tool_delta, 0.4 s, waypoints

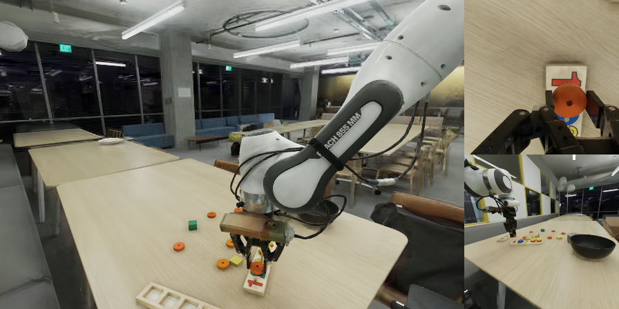R 61 415 492, 1 100 0, -94 1 34, 36. Camera 482, 0 24 97, 100 1 0

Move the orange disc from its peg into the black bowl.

R492494474501501499464
